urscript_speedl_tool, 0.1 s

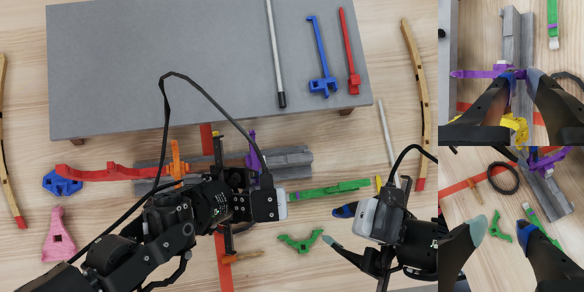R 154 692 74, -73 64 25, 32 0 95, 31. L 58 746 149, 59 70 40, 11 43 -90, 9. Camera 824, 0 97 26, 100 0 0

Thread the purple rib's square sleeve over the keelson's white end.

speedl(in_tool([0.000, 0.000, 0.000, 0.00, 0.00, 0.00]), a=5) # right
rq_move(176) # right
speedl(in_tool([-0.014, -0.001, -0.009, 0.00, 0.00, 0.00]), a=5) # left
rq_move(255) # left
